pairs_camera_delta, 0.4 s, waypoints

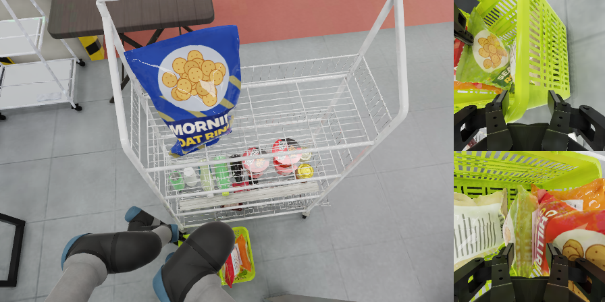R -65 511 1344, 48 30 82, 86 -32 -39, 42. L -230 447 1433, 68 58 45, -71 39 58, 50. Camera 1651, 1 -42 -91

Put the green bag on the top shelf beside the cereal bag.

R: position x=+4 y=-2 z=-3 rotation rx=-0.1 ry=-0.5 rz=+0.2 grip=+1 | L: position x=+0 y=+0 z=+0 rotation rx=+0.0 ry=+0.0 rz=+0.1 grip=-1
